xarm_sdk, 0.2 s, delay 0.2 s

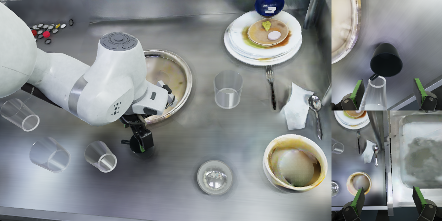R 346 -361 404, 49 0 -87, 1 -100 0, 87. L 362 237 87, -2 15 -99, -76 -64 -8, 87. Camera 0 -1 721, 57 21 -79, 13 -98 -17
right.set_servo_cartesian([345.7, -360.8, 404.3, 180.0, -29.1, 0.5])
right.set_gripper_position(849)
left.set_servo_cartesian([362.4, 237.2, 86.8, -175.1, 7.3, -49.2])
left.set_gripper_position(848)

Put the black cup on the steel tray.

left.set_servo_cartesian([368.2, 236.6, 67.1, -175.3, 7.3, -49.3])
left.set_gripper_position(850)
